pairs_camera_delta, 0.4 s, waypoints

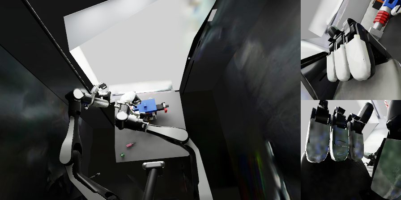R -105 47 1082, -29 37 88, -4 92 -40, 26, tips 47 95 70, 52 46 76, 23 78 2, 36 76 -13, 48 75 -28. L -275 -66 1079, -10 -52 85, 60 65 47, 52, tips 29 -114 67, 35 -41 73, 9 -85 -1, 27 -83 -16, 40 -82 -29. Camera 1189, -2 -43 -90

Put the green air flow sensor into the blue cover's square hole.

R: position x=+1 y=+10 z=-7 rotation rx=-0.6 ry=-1.8 rz=-2.3 grip=+5 thumb thumb_x=+0 thumb_y=-1 thumb_z=+0 index index_x=+0 index_y=+1 index_z=+0 little little_x=+0 little_y=+0 little_z=+0 | L: position x=+0 y=+1 z=+1 rotation rx=-0.2 ry=+0.1 rz=+0.2 grip=+6 thumb thumb_x=+0 thumb_y=+1 thumb_z=+0 index index_x=+0 index_y=-1 index_z=+0
